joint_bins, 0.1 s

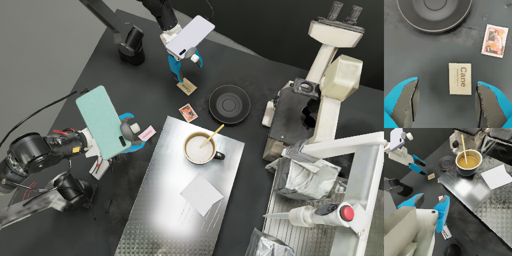R joints 56 45 -58 -1 65 153, 150 -66 214, 34 49 -81, 61 -77 -21, 67. L joints -2 56 -48 -8 62 162, 234 228 76, 37 -16 -92, -48 -88 -4, 76. Camera 372 -244 1014, -7 27 -96, 96 26 0

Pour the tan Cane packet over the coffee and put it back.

129 128 128 127 128 128 115 117 140 126 134 127 115 132
